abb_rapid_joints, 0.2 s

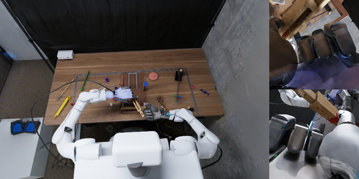R joints -52 -53 -34 -86 95 -52 49, 368 -67 176, 3 62 79, 24 -77 59, 40, tips -64 -141 237, -60 -189 237, -27 -148 136, -6 -149 133, 15 -156 127. L joints 38 47 25 -107 51 -55 -4, 408 -8 201, 16 -44 -88, 37 -80 47, 26, tips -53 155 228, -54 191 229, -23 156 128, -4 159 124, 14 165 116. Camera -113 17 1304, 48 -2 -87, -4 -100 0
T_ROB_R: MoveAbsJ [-52.0,-52.5,-34.0,-86.3,94.5,-51.8,48.9], vmax, fine, tool0;
T_ROB_R: g_MoveTo 39.8;
T_ROB_R: Set_thumb [-63.6,-141.1,237.2];
T_ROB_R: Set_index [-60.3,-189.4,237.2];
T_ROB_R: Set_middle [-27.1,-148.3,136.5];
T_ROB_R: Set_ring [-5.8,-149.4,133.4];
T_ROB_R: Set_little [15.1,-155.8,127.4];
T_ROB_L: MoveAbsJ [37.8,46.9,24.9,-107.3,51.4,-55.1,-4.1], vmax, fine, tool0;
T_ROB_L: g_MoveTo 26.0;
T_ROB_L: Set_thumb [-52.8,154.9,228.1];
T_ROB_L: Set_index [-53.5,190.7,229.0];
T_ROB_L: Set_middle [-22.9,156.4,128.1];
T_ROB_L: Set_ring [-4.5,158.7,123.6];
T_ROB_L: Set_little [13.6,165.1,116.2];

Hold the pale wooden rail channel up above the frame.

T_ROB_R: MoveAbsJ [-56.7,-57.5,-28.1,-92.4,95.9,-45.0,44.8], vmax, fine, tool0;
T_ROB_R: g_MoveTo 41.8;
T_ROB_R: Set_thumb [-63.4,-141.6,237.1];
T_ROB_R: Set_index [-60.1,-188.9,237.1];
T_ROB_L: MoveAbsJ [40.9,50.4,23.9,-114.8,41.2,-45.4,-18.2], vmax, fine, tool0;
T_ROB_L: g_MoveTo 0.0;
